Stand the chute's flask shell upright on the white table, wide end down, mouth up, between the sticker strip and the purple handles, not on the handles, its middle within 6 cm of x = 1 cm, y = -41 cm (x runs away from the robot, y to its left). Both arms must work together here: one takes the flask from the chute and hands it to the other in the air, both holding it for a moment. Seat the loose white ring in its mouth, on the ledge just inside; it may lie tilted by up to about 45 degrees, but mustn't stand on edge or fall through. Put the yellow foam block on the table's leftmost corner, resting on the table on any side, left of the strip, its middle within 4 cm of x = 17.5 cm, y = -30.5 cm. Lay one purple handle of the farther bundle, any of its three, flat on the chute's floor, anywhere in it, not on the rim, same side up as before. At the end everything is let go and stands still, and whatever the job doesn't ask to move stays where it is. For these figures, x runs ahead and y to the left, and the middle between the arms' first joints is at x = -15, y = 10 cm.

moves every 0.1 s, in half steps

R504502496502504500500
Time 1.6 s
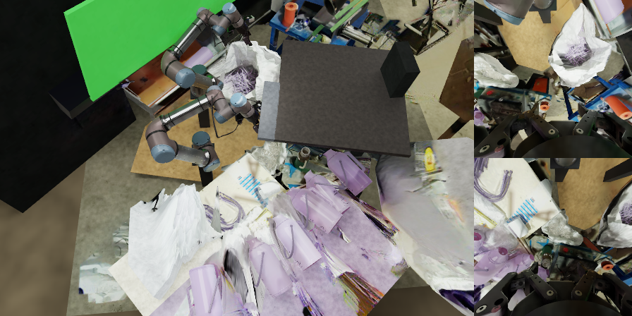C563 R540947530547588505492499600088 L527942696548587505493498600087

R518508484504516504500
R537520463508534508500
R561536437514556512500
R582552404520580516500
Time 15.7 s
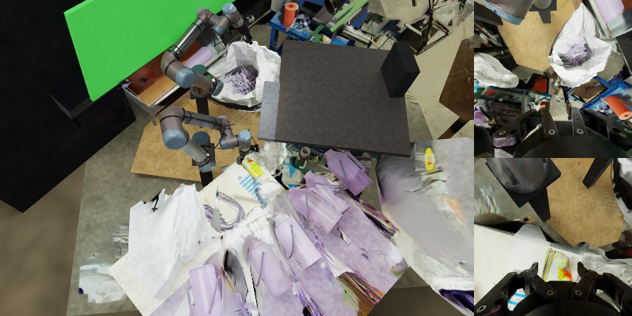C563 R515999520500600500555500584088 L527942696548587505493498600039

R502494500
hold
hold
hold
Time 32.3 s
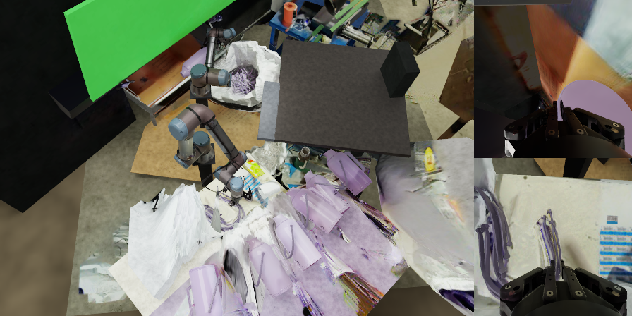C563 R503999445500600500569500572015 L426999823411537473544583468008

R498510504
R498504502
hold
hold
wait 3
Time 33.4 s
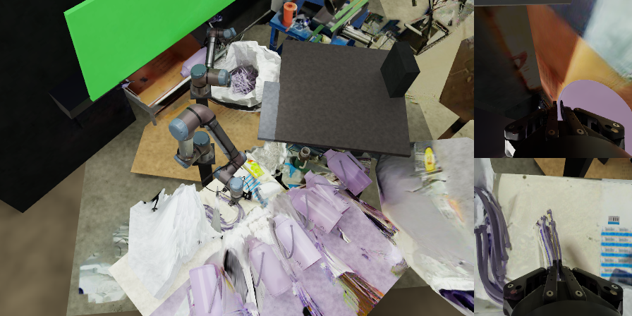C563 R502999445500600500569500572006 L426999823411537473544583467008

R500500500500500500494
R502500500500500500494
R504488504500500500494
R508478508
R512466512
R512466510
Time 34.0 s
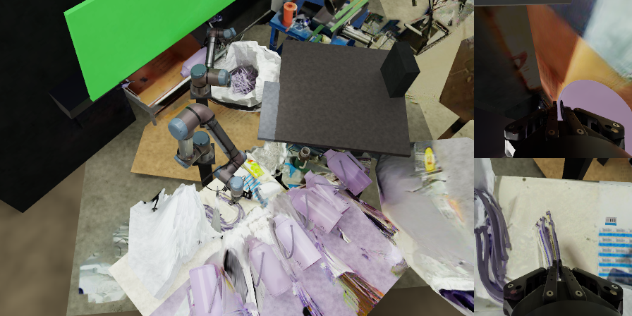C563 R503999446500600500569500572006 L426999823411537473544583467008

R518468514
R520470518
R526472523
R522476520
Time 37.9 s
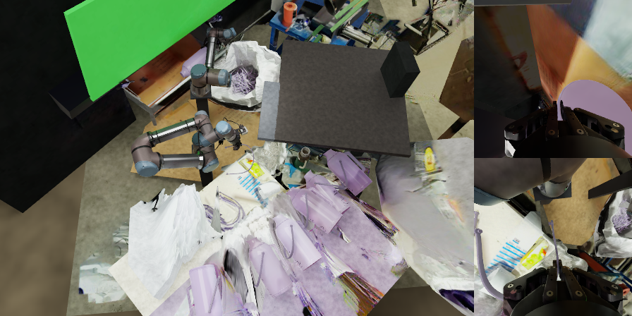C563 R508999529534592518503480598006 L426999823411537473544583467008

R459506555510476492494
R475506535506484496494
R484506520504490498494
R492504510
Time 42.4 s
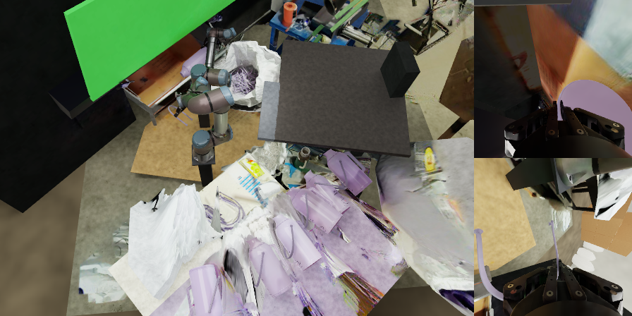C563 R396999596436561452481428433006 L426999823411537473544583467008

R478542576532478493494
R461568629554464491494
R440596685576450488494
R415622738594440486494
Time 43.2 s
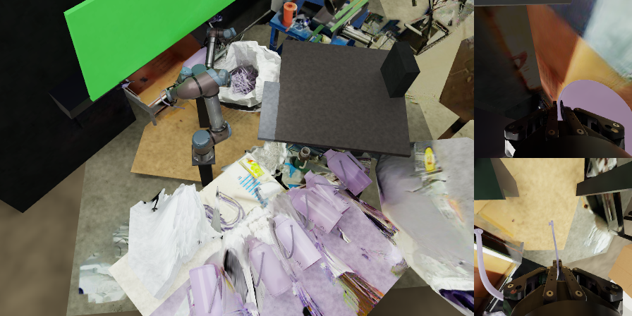C563 R382999635456586474507474404006 L426999823411537473544583467008

R375618745590448484494
R394598704576456486494
R369608729586454482494
R401580666564466487494
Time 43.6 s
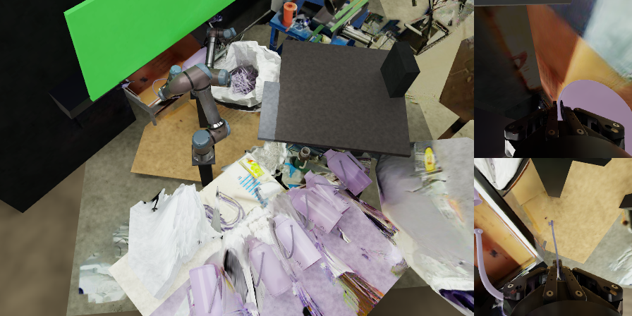C563 R369999661465594497525506403006 L426999823411537473544583467008

R380588685574464484494
R366592689580464482494
R356594693586462482494
R358588677584466482494
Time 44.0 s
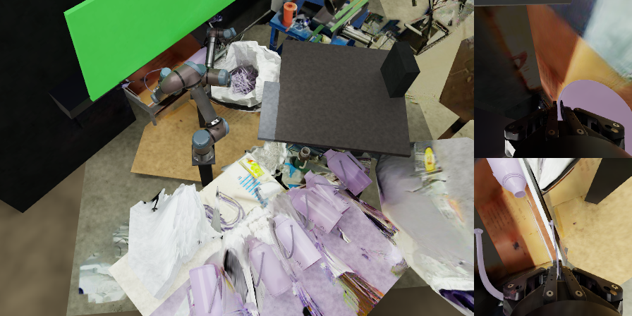C563 R353999684470593522541533415006 L426999823411537473544583467008

R377574647574472484494
R406556606556480487494
R439536565536488491494
R465520537522494496494
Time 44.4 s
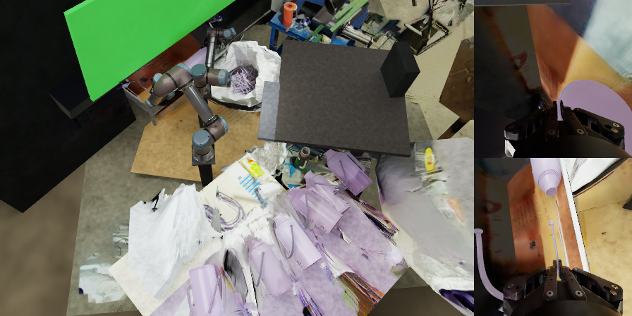C563 R341999698472586542551550430006 L426999823411537473544583467008

R482510518510498498494
R492504510
R496502504
hold
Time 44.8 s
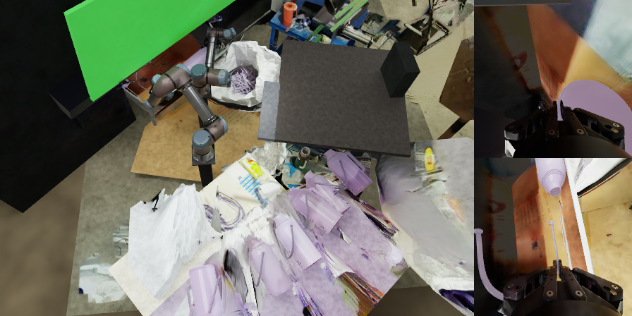C563 R340999699472585544551552432006 L426999823411537473544583467008

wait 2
R496508506500498498494
R488530518496496494494
R479564536490494488494
R469600555482490482494
R463634571474486477494
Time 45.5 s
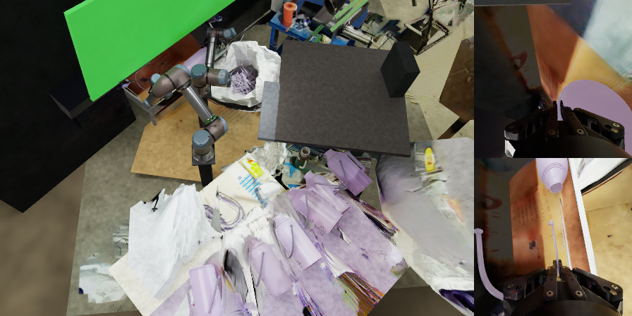C563 R337999703475588541555548432006 L426999823411537473544583467008

R464662577467484473494
R470678577463482473494
R479684570461482473494
R491678560461482475494
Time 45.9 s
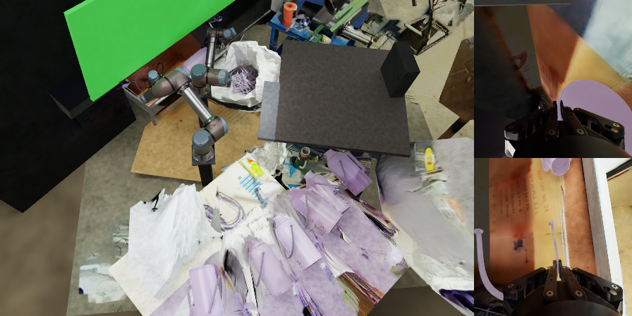C563 R333999712483595526565531430006 L426999823411537473544583467008

R501662546464484477494
R509636534468486481494
R510602522476490486494
R510566512484492490494
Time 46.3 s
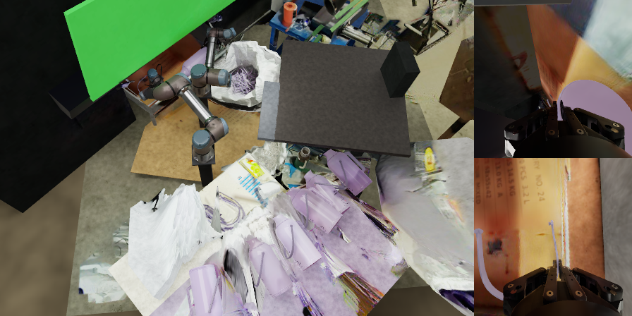C563 R333999717489599513570517431006 L426999823411537473544583467008

R508538506490496494494
R506520504494498498494
R504510502
R502504502
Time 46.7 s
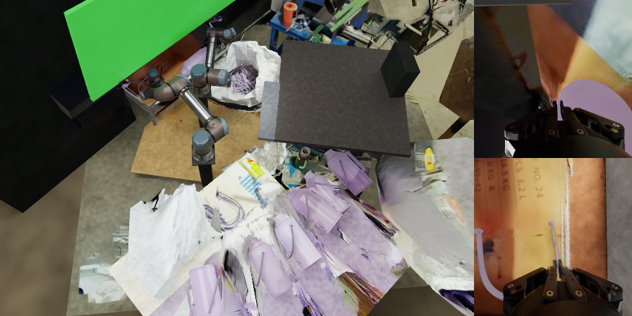C563 R333999717491599509572513432006 L426999823411537473544583467008

R502502500
hold
hold
hold
R502502500500500500540
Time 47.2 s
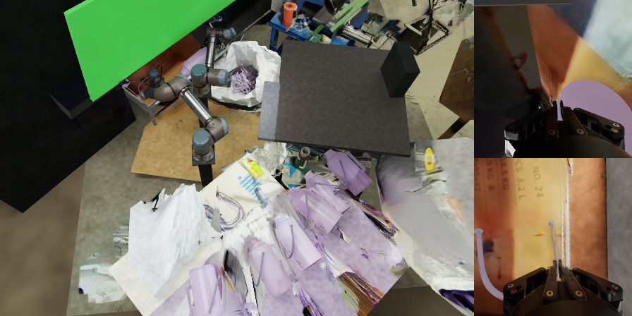C563 R333999717491599509572513432006 L426999823411537473544583467008

R502500500500500498540
R502500500500500498540
R502502500500500498540
R502500500500500500540
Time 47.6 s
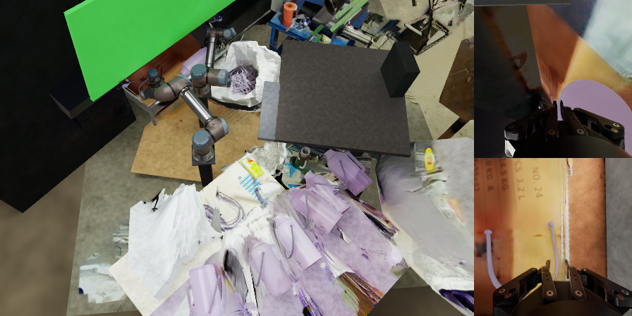C563 R334999717491599509572512432040 L426999823411537473544583467008

R500500500500500500540
R500500500500500500540
R500500500500500500540
R500500500500500500532
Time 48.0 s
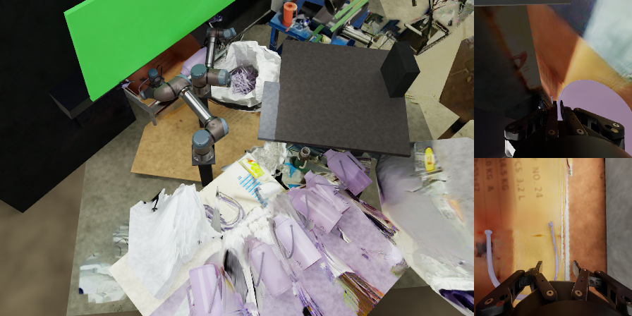C563 R334999717491599509572512432077 L426999823411537473544583467008

R500500500500500500517
hold
hold
hold
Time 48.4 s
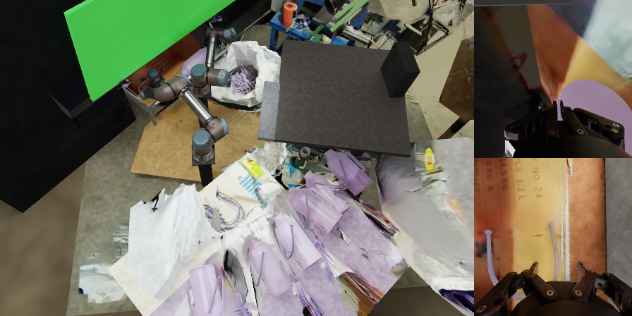C563 R334999717491599509572512432087 L426999823411537473544583467008

hold
R500498506502500500500
R500492522510500502500
R501484546522502502500
R502470574536504503500
R506454598550508505500
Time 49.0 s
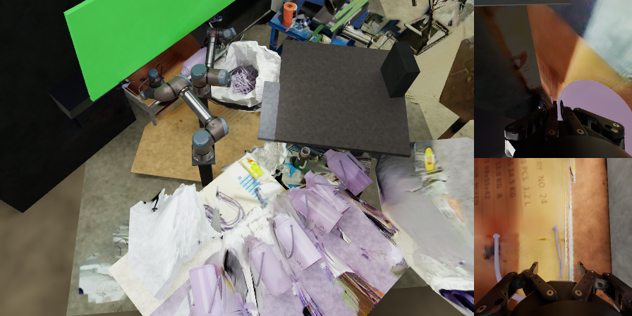C563 R334999721491599514572516432087 L426999823411537473544583467008

R510432618564512507500
R517410632574516508500
R525384636580522512500
R535362633584526514500
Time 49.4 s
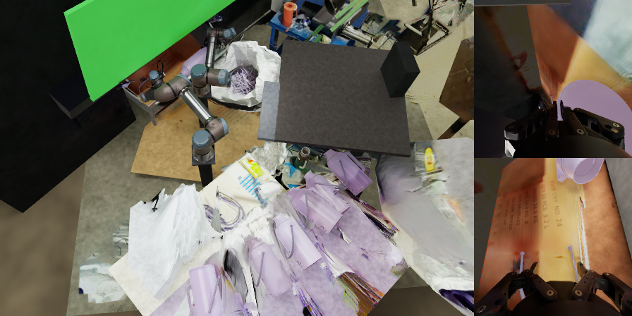C563 R336999737490589544567539436087 L426999823411537473544583467008

R545344621586530516500
R554334605584532518500
R564332585580534518500
R569340565572534521500
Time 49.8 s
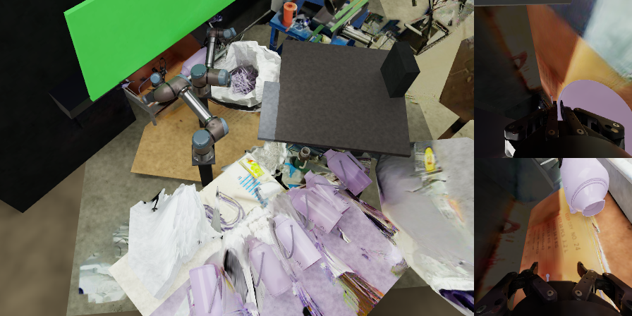C563 R342999751492568573556564447087 L426999823411537473544583467008

R569354545562532519500
R561378529550526517500
R546408517538520513500
R530438509524514510500
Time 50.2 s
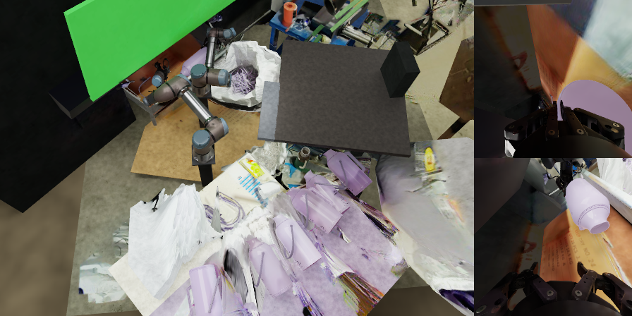C563 R349999755496551586546577456087 L426999823411537473544583467008

R518460504514508506500
R508478502508504504500
R504486500
R500490500
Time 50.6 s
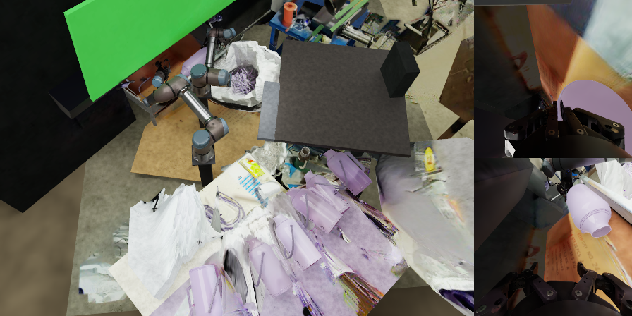C563 R351999756498545589543581460087 L426999823411537473544583467008

R498492500
R498492500
R498494500
R498494502
R498494502
R498494502
R498494502
R498494502
R500494502
R500496500
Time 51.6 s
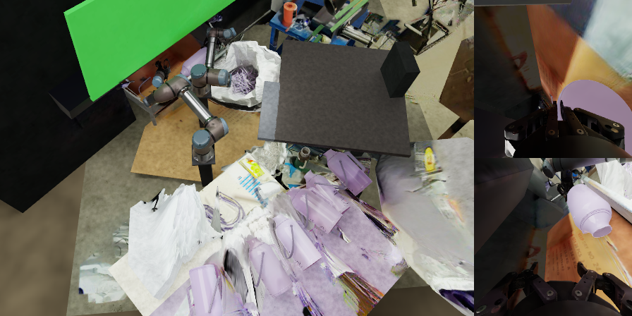C563 R351999756498545589542581460087 L426999823411537473544583467008

hold
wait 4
L488488502504502502492
L454458507514508510492
L410412508526516523492
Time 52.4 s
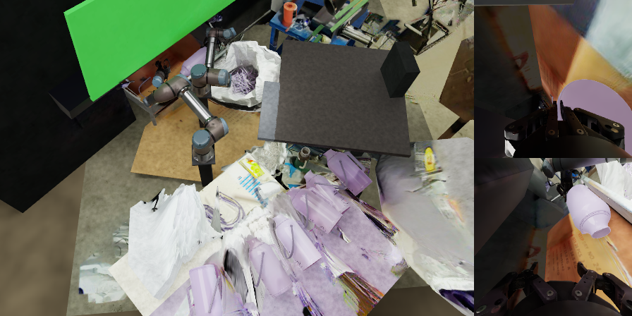C563 R351999756498545589542581460087 L424999823410537475543585469008

L370362499539520537492
L350318479547522547492
L353302461549520551492
L383324452541514545492
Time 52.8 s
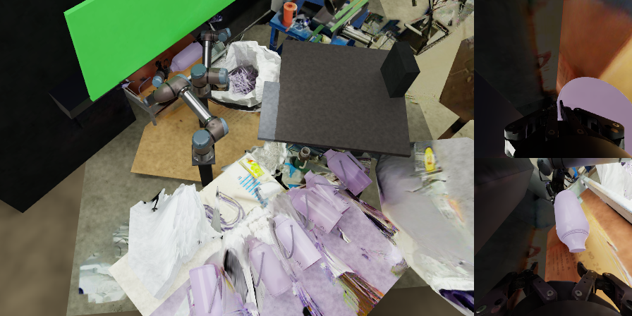C563 R351999756498545589542581460087 L408999822404524489526595482008

L421372460529508533492
L453420471516504520492
L476456482508502512493
L488478490504502506493
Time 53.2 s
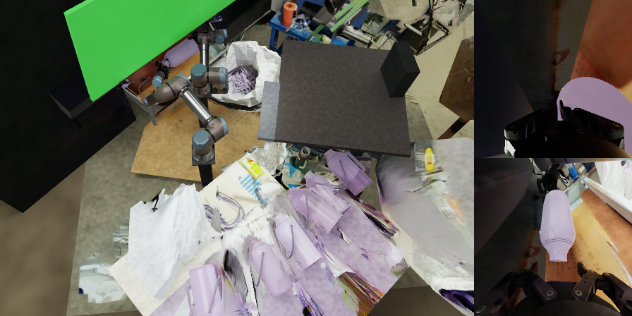C563 R351999756498545589542581460087 L400999818401514493515598490008

L494490496
L498496498
hold
hold
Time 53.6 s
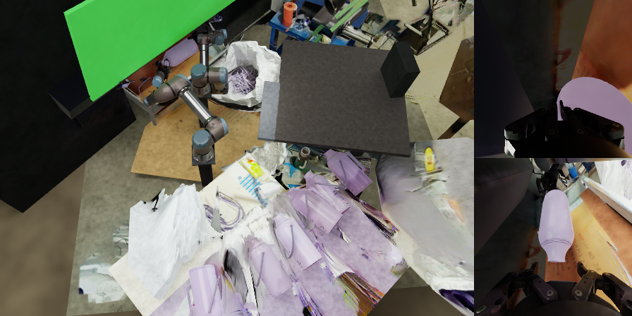C563 R351999756498545589542581460087 L400999818401514494514599491008

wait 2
R496504510
R491516532
R487534558500502498500
R488554582500504498500
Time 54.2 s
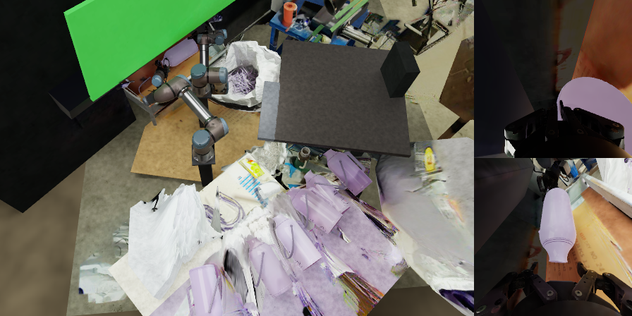C563 R350999759498544590542582460087 L400999818401513494514599491008

R490562594502506496500
R494562592502506498500
R502552574502506498500
R505538550
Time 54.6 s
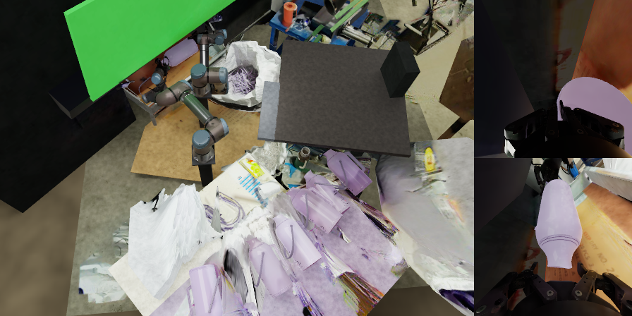C563 R348999769500544590542582460087 L400999818401513494514599491008

R507526528
R506518514
R504512506
R504510502
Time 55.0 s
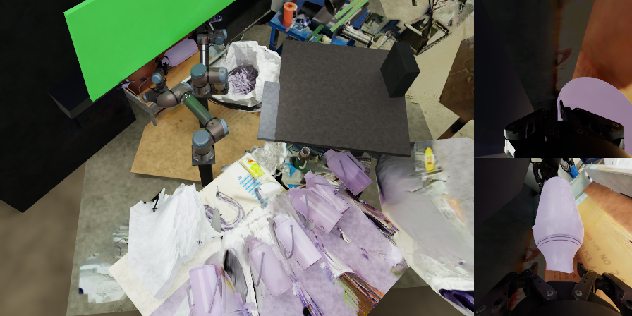C563 R349999772501543590542582460087 L400999818401513494514599491008

R504510500
R504510500
R504510500
R504508498
R504508498
R504508498
R504508498
R504508498
R504506500
R504506500
R504506500
R504506500
R502506500
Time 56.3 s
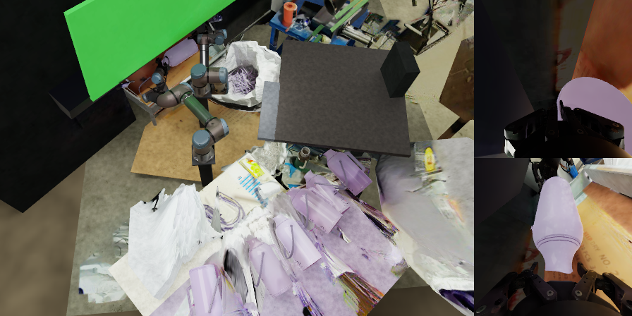C563 R349999773502543590542582460087 L400999818401513494514599491008

R502504500
hold
hold
hold
hold
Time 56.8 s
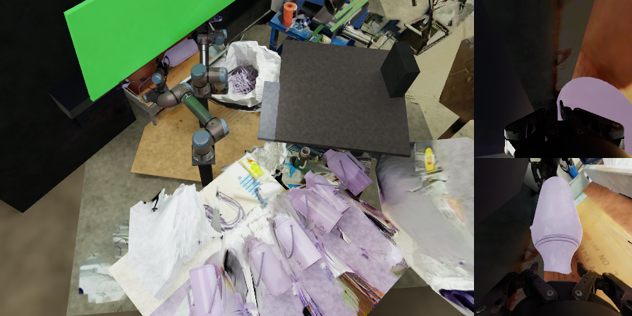C563 R349999772502544590542581460087 L400999818401513494514599491008

R498498500500500500460
R498498500500500500460
R498500500500500500460
hold
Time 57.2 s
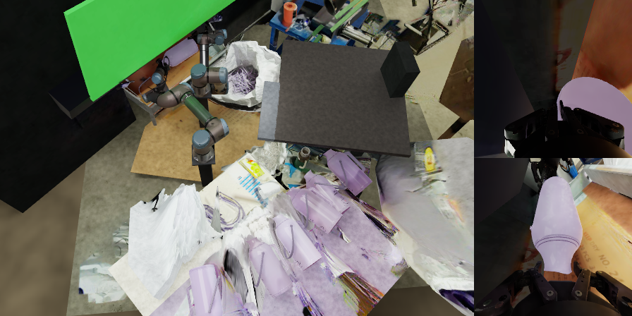C563 R349999773502544590542581460066 L400999818401513494514599491008

R498500500500500500460
R500500500500500500460
R500500498500500500460
R500500498500500500460
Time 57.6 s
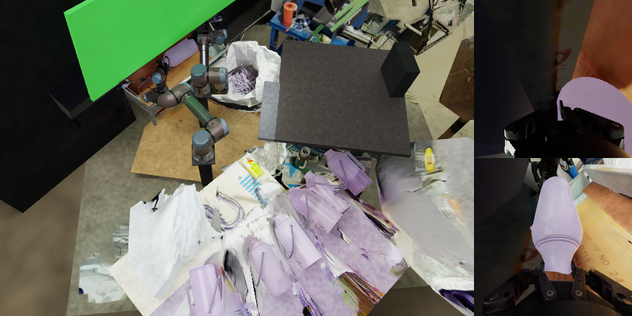C563 R349999772502543590542581460057 L400999818401513494514599491008

hold
hold
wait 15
L500498500500500500540
L500498500500500500540
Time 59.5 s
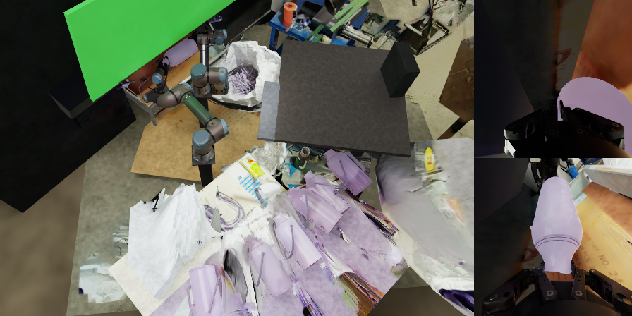C563 R349999772502543590542581460058 L400999818401513494514599491008

L500498500500500500540
L500498500500500500540
R498496502 L500502498500498498527
R498496502 L500504498500498498511
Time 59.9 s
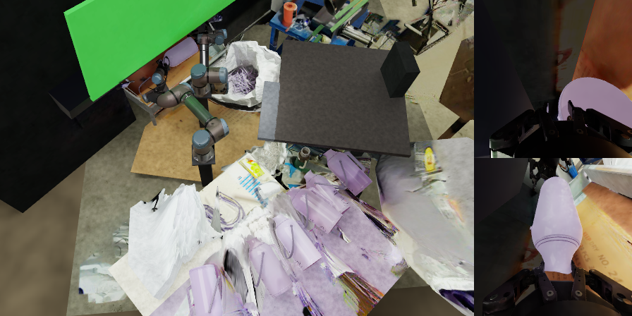C563 R349999772502544590542581460058 L400999818401513494514599491047

R498496502 L500504498
R498496502 L500504498
R498496502
hold
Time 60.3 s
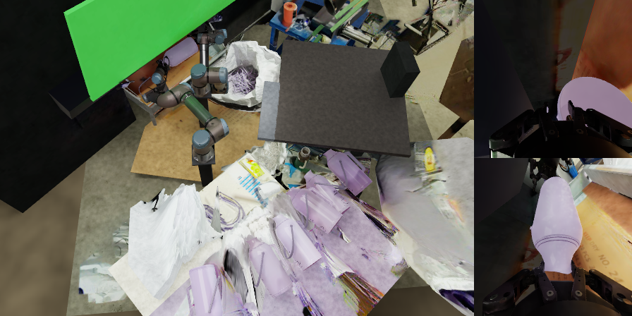C563 R349999773502544590542581460058 L400999818401514493514599491048

hold
hold
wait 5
L512500504504502498500
L550498515514506492500
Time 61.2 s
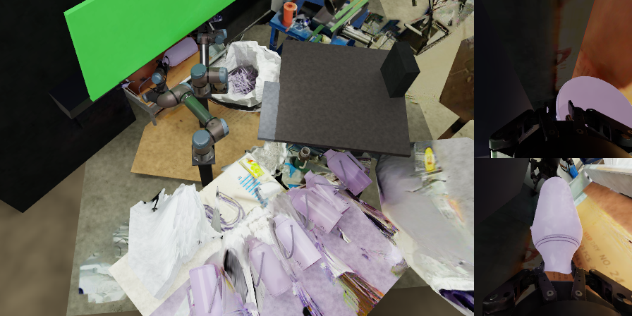C563 R349999773502543590542582460058 L400999818401514493515599492048

L613498530532512479500
L691496548549520463500
L773494560567528445500
L737494549557524453500
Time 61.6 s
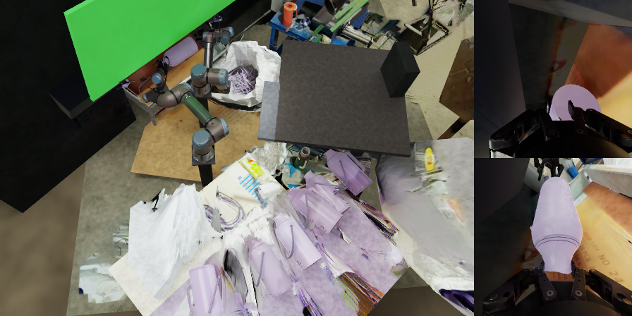C563 R349999773502543590542581460058 L419999823404527504527596507048

L801490550563532439500
L731492535545526453500
L807482530555534435500
L740484519541528449500
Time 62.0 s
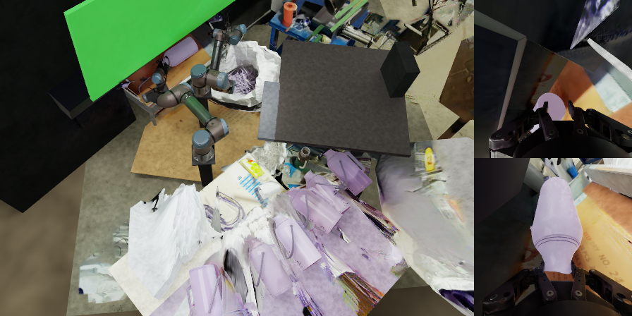C563 R349999773502543590542581460058 L451999828414545523550584523048

L830470507549538429500
L760474501535532443500
L848454477540542425500
L772460476531534441500
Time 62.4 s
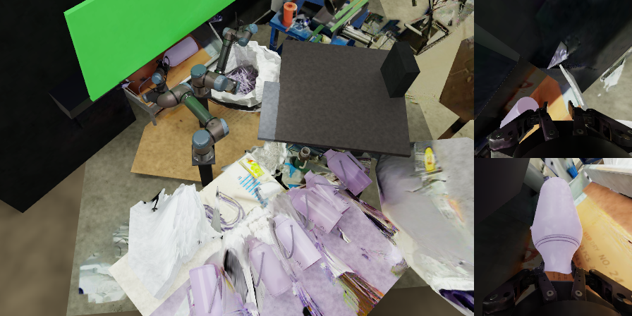C563 R349999773502543590542581460058 L486999828432560543573563527048

L704468478521526456500
L771448450525536441500
L711456456517528456500
L800428418523542436500
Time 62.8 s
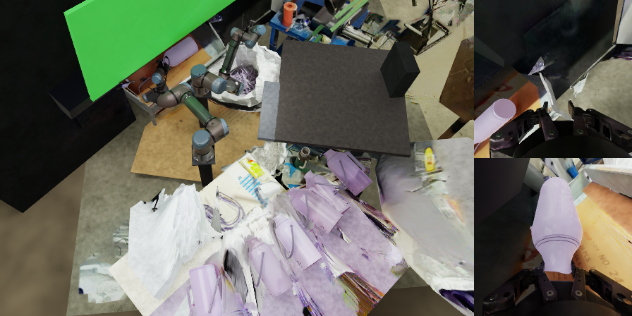C563 R349999773502543590542581460058 L515999824453567557588542522048

L737440429517534448500
L790418392517544436500
L718434411511534452500
L744420385511540446500
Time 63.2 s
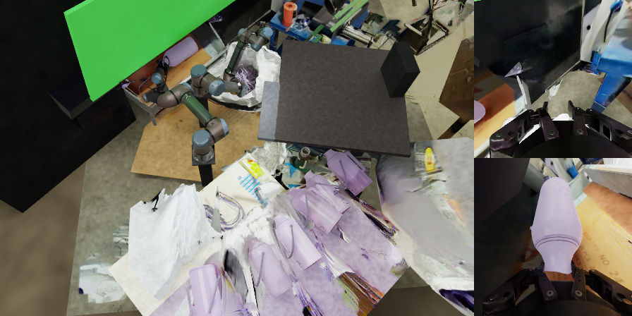C563 R349999773502543590542581460058 L543999815477571566597521511048

L680438410507530460500
L680432400507530458500
L646442413505526466500
L607456434504518476500
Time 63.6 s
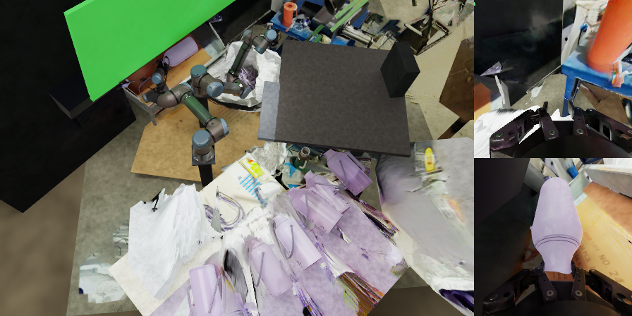C563 R349999773502543590542582460058 L568999803501571570600502497048

L569470455502512484500
L537482475502508492500
L520490488500504496500
L510494494
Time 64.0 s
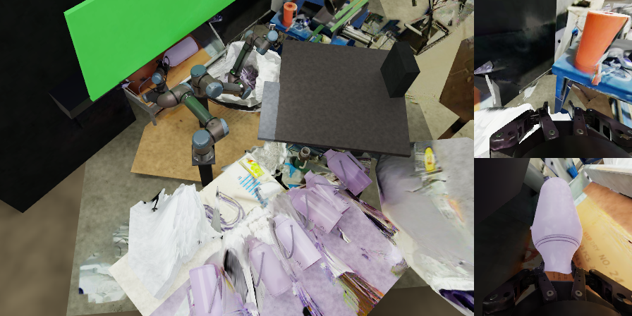C563 R349999773502543590542582460058 L574999799507570571600497493048

L506496496
L502498498
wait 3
R506496498500502498490
R526488491500506494490
R554472481502516490490
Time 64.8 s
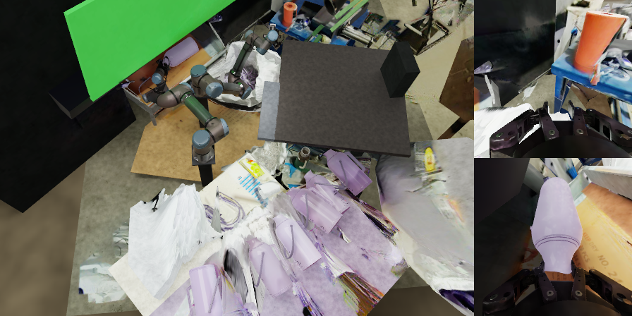C563 R350999772503544590542581459058 L574999798507571570600497493048

R587446466506524484490
R621422449508534478490
R655400427511542472490
R678380404513548468490
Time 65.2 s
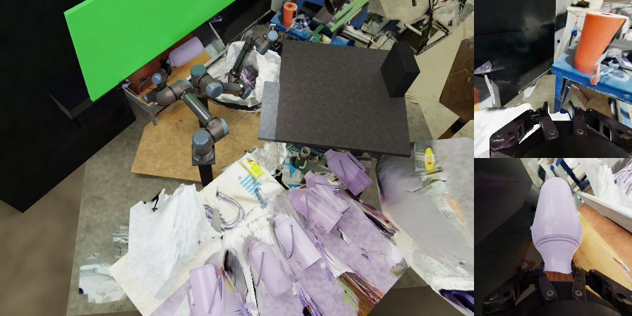C563 R363999767518540590544578456058 L574999798507571571600497493048

R696364384513550466490
R654390403511538474490
R656382393511538474490
R652382387511536474490
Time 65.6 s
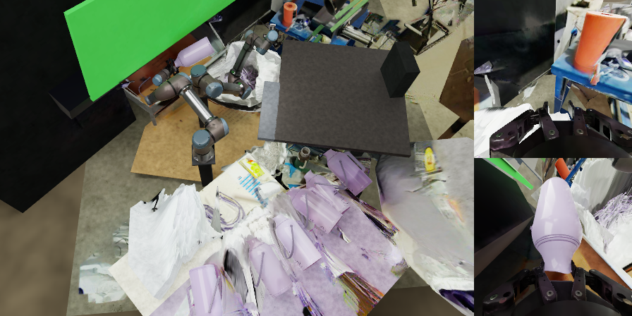C563 R384999754539532586545575452058 L574999798507570571600497493048

R652378381513536474490
R638386385511532474490
R608408406510524480490
R573436434506516486490
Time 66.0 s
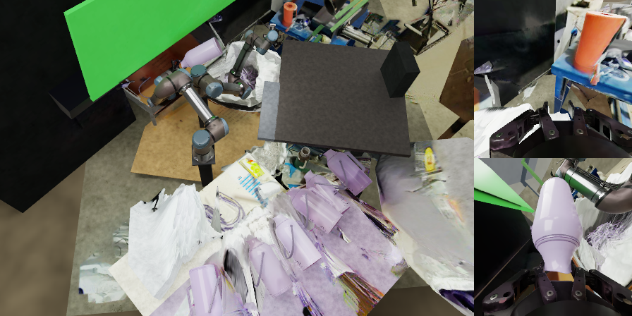C563 R401999741553524581546572449058 L574999798507570571600497493048

R543460461504510492490
R522478480502504496490
R510488490
R504492496
